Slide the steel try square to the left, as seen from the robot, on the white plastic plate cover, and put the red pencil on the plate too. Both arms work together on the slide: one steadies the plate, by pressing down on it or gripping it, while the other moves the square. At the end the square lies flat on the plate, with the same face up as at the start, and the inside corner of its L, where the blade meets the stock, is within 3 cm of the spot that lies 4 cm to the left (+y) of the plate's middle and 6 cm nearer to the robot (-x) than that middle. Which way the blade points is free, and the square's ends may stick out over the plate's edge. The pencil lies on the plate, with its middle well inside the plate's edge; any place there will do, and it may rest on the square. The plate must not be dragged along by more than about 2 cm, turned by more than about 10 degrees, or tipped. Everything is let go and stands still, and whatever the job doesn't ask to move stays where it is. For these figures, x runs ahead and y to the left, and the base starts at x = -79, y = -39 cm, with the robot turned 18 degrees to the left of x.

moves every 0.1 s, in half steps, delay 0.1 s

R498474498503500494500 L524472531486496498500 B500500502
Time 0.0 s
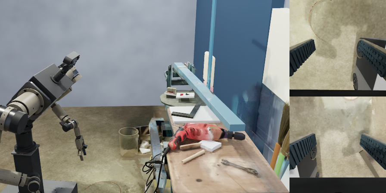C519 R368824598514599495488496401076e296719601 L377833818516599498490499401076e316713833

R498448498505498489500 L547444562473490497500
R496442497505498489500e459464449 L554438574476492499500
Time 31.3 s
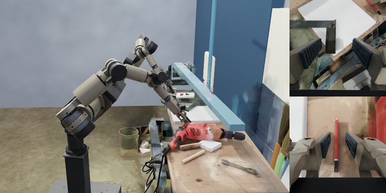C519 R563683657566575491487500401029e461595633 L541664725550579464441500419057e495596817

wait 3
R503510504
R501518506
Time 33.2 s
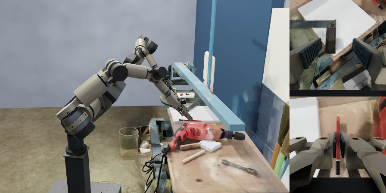C519 R564678664566574492488500401006e461596636 L541664725550579464441500419057e495596817

R502500512500494500495
R503500526500488500495
R504500528500486502495
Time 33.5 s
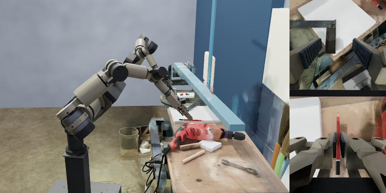C519 R564677667567574495492500400006e462596635 L541664725550579464441500419057e495596817

R504500528500486502495
R502502516500492500495
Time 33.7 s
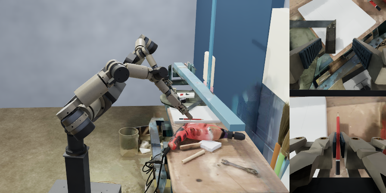C519 R565677670566575499498500400006e463596635 L541664725550579464441500419057e495596817

R502502516500492500495
R503502526500488500495
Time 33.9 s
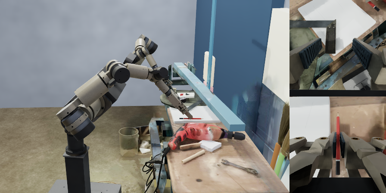C519 R565677672567575500501500400006e463597634 L541664725550579464441500419057e495596817

R504502528500486500495
R503502526500486500495e520506483
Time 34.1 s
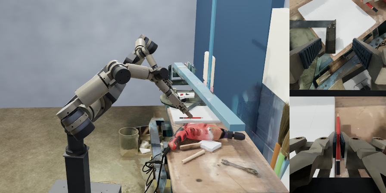C519 R565677675567575504506500400006e465597633 L541664725550579464441500419057e495596817

R502502516500492500495
R500504518500492502494
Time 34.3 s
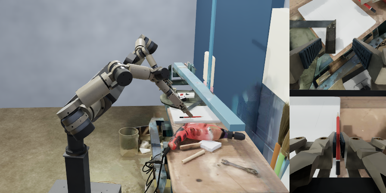C519 R566677677566574506510500400006e466597632 L541664725550579464441500419057e495596817

R503504526500488502495
R504504528500486500495
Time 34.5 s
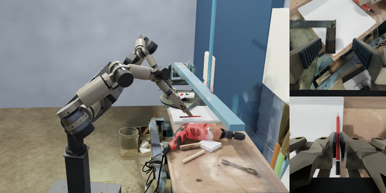C519 R566678680566575509514500401006e468598631 L541664725550579464441500419057e495596817

R503504526500486500494
R502502516500492500495
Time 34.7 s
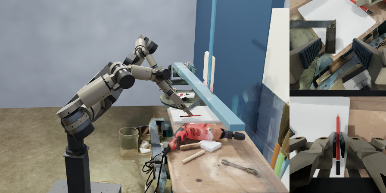C519 R566678683565575513520500402006e469599631 L541664725550579464441500419057e495596817

R502506516500494500494
R503510524500492500495
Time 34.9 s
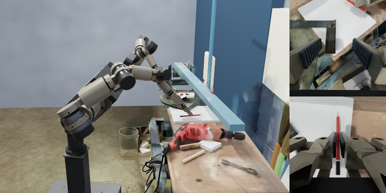C519 R567678684565575514522500402006e470600631 L541664725550579464441500419057e495596817

R503512526500490500495
R503512526500490502494
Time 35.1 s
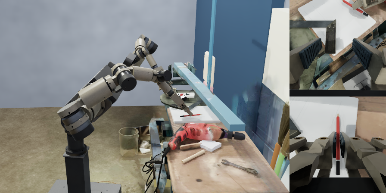C519 R567680687564575517526499403006e471601631 L541664725550579464441500419057e495596817

R503510522500492502494
R499510510
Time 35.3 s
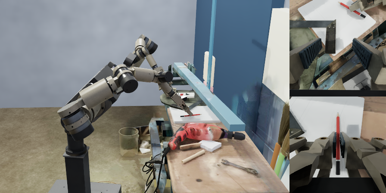C519 R567681690563575519529500404006e472602631 L541664725550579464441500419057e495596817

R498510502
R500506500500500500517
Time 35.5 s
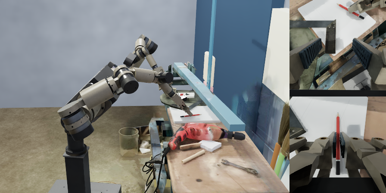C519 R567681690563575519529500404006e473603631 L541664725550579464441500419057e495596817

R500502500500500500517
R500502500500500500513
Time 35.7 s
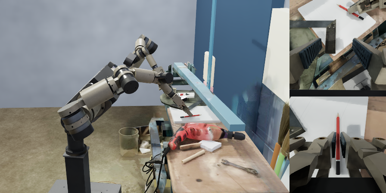C519 R567682690563575519529500404019e473603631 L541664725550579464441500419057e495596817

hold
hold
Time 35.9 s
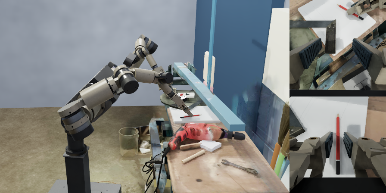C519 R567682690563575519529500404021e473603631 L541664725550579464441500419057e495596817

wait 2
R493470493500500500510
R484438486500500500510
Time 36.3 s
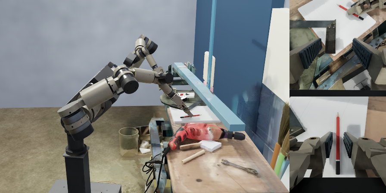C519 R566679689563575519529500404024e472601630 L541664725550579464441500419057e495596817

R473436475500500500521
R466442468500500500516
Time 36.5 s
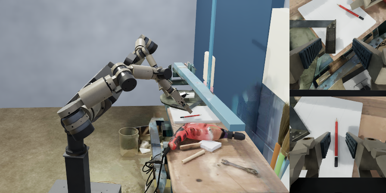C519 R563672687563575519529500404035e468597627 L541664726550579464441500419057e495596817

R482468482500500498510
R497492496
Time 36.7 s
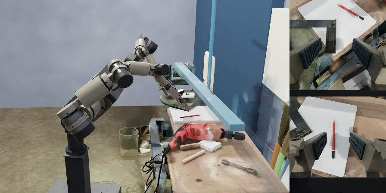C519 R561668684563575519529500404044e466594625 L541664725550579464441500419057e495596817

hold
hold
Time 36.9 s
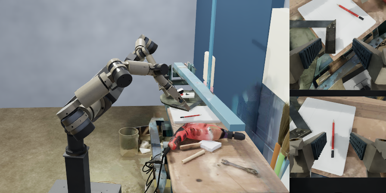C519 R561668684564575519529499404044e465593625 L541664725550579464441500419057e496596817

hold
hold
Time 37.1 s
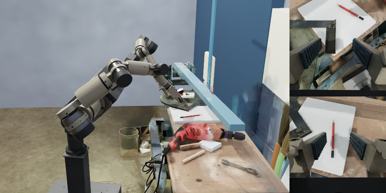C519 R561668684564575519529499404044e465593625 L541664725550579464441500419057e496596817

hold
hold
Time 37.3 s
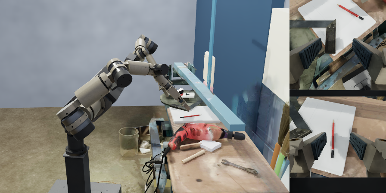C519 R561668684564575519529499404044e465593625 L541664725550579464441500419057e496596817

hold
hold
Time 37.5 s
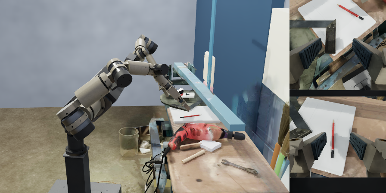C519 R561668684564575519529499404044e465593625 L541664725550579464441500419057e496596817

hold
hold
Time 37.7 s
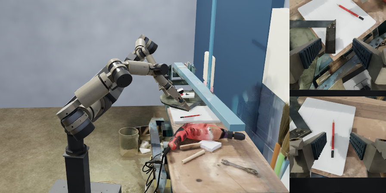C519 R561668684564575519529499404044e465593625 L541664725550579464441500419057e496596817

hold
hold
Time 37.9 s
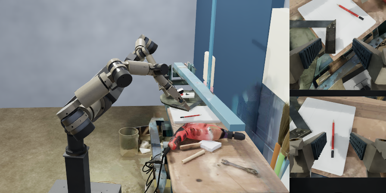C519 R561668684564575519529499404044e465593625 L541664725550579464441500419057e496596817

done
